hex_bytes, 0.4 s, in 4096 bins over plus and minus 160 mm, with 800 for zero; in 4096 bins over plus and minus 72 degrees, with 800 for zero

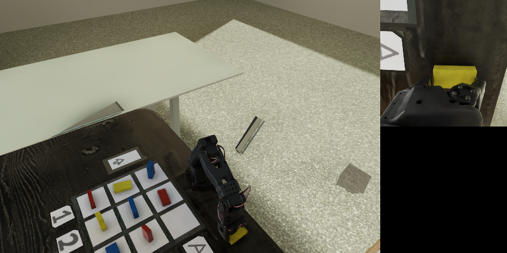R 116 680 340, 4 100 -9, 84 1 55, 57. Camera 703, 0 64 77, 100 0 0

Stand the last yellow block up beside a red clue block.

80F81188D8037EA86B5B2
